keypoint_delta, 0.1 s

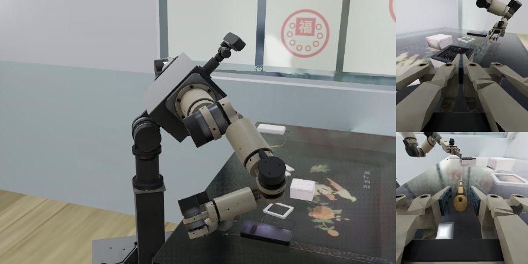R 120 839 1478, 38 27 88, 92 0 -40, 32. L 259 803 1827, 19 28 -94, -98 1 -20, 0. Base. Camera 856, 0 34 94, 100 0 0

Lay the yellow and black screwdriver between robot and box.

R500502500497499501505499498 L500501500498502500498502500 B500500500
